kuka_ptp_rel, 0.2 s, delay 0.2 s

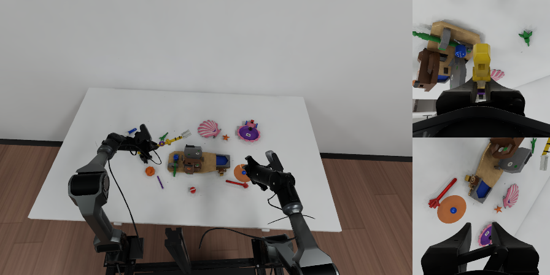R joints 8 58 -46 21 46 53, 260 -207 229, 56 29 -78, 60 50 62, 26. L joints 2 104 -67 -57 48 105, 420 199 145, 40 -58 -72, 86 50 8, 10. Camera -156 -22 1053, 57 -2 -82, 1 -100 3

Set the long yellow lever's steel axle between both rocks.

R: PTP_REL {A1 2.27, A2 7.92, A3 -8.50, A4 5.33, A5 5.55, A6 11.68}
R: GRIP(25.9)
L: PTP_REL {A1 -7.20, A2 -4.85, A3 -0.75, A4 5.84, A5 1.48, A6 -4.29}
L: GRIP(0.0)
